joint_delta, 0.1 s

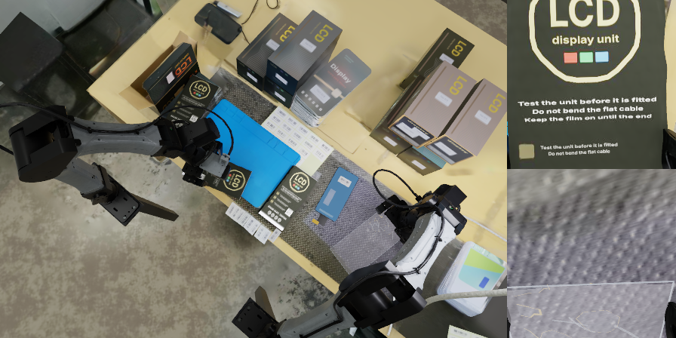R joints -11 139 118 -70 0 5, 459 -400 21, -2 -1 -100, -27 -96 1, 97. L joints -29 94 45 -24 18 43, 251 113 22, 10 -40 -91, -96 -27 1, 93. Camera 153 -111 924, 19 14 -97, 63 -78 1

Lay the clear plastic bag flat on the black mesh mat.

R502490541448500502501 L499500500500500500490
